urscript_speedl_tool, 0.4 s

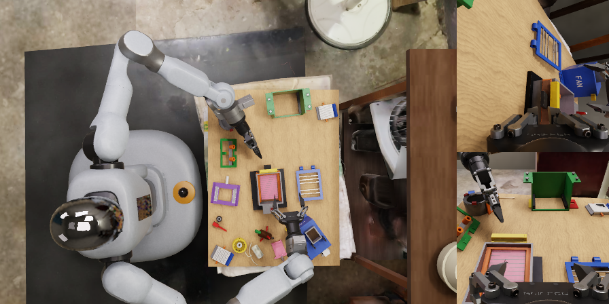R 268 1876 -146, -9 54 83, 100 1 10, 92. L 168 1905 4, 51 46 -73, 11 -87 -48, 15. Camera 1992, 2 100 1, 100 -2 0

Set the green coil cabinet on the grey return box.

speedl(in_tool([-0.037, -0.009, -0.116, 0.00, 0.00, 0.00]), a=5) # right
rq_move(24) # right
speedl(in_tool([0.065, 0.030, -0.078, 0.23, 0.10, 0.17]), a=5) # left
rq_move(205) # left
